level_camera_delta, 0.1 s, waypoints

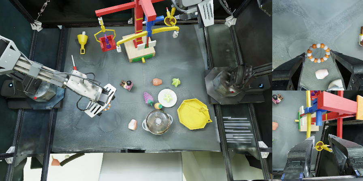R 127 416 396, -57 78 28, -28 -50 82, 27. L -147 733 151, -7 100 5, 61 1 79, 49. Camera 828, 0 96 29, 100 0 0

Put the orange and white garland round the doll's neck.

R501499499499501499501 L535481537500485496457
